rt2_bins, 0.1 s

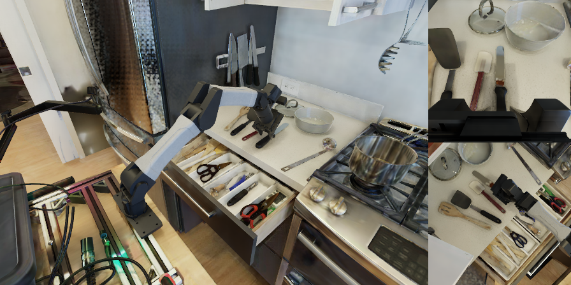R 615 -1 30, 61 9 -79, 13 -99 -1, 49. Camera -133 -518 601, 54 62 -57, 75 -66 -1

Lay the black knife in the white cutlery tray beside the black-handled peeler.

0 128 128 125 128 129 128 88
